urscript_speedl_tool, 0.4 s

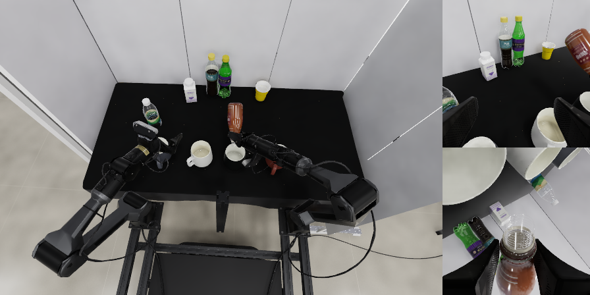R 66 761 456, -72 35 60, -66 -63 -41, 39. L -178 696 431, 44 37 82, 88 0 -47, 88. Camera 934, 1 88 47, 100 -2 0

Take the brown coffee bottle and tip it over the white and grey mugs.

speedl(in_tool([-0.011, -0.016, -0.019, 0.01, -0.10, 1.46]), a=5) # right
rq_move(255) # right
speedl(in_tool([0.003, 0.101, 0.029, -0.36, 0.07, 0.28]), a=5) # left
rq_move(28) # left
